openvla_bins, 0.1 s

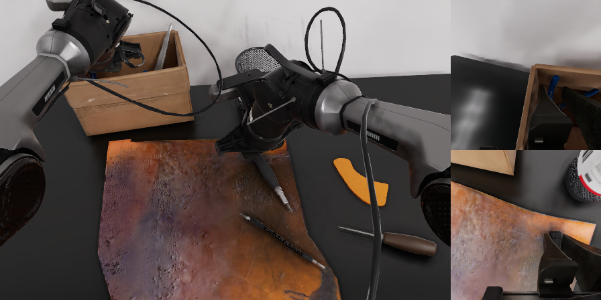R 45 -4 708, -12 32 94, 92 -32 23, 19. L -229 -145 709, -34 7 94, 92 -15 35, 31. Camera 575, -2 -61 -79

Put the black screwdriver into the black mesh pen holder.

128 118 112 137 122 129 0 128 128 128 128 128 128 81
